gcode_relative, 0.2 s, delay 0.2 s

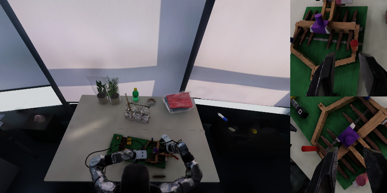R 293 -150 119, 26 51 -82, 60 -75 -28, 32. L 239 -43 109, 17 -72 -67, -98 -3 -21, 30. Camera -104 -17 1073, 69 -1 -73, 2 -100 3

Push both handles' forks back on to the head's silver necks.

T1 G91 G1 X0.3 Y-17.3 Z10.4 A-2.0 B-1.8 C7.4 S44.6
T2 G91 G1 X0.0 Y0.0 Z0.0 A0.0 B0.0 C0.0 S31.3
